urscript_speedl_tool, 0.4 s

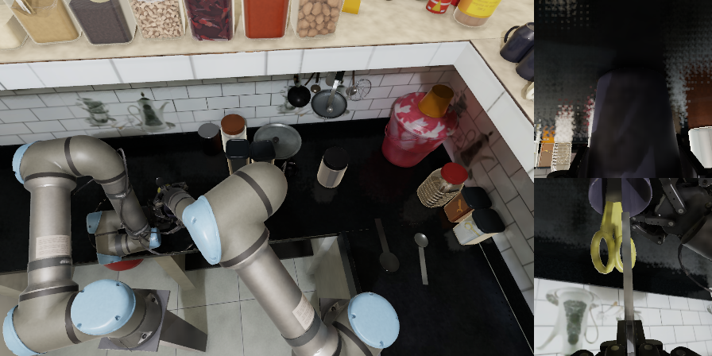R -357 930 553, -58 53 62, -74 -3 -67, 8. L -365 1128 560, 78 48 40, -46 0 89, 73. Camera 1199, 2 84 55, 100 -3 0

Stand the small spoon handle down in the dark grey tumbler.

speedl(in_tool([0.046, 0.001, 0.033, 0.00, 0.04, -0.01]), a=5) # right
rq_move(254) # right
speedl(in_tool([0.000, 0.000, 0.000, 0.00, 0.00, 0.00]), a=5) # left
rq_move(157) # left
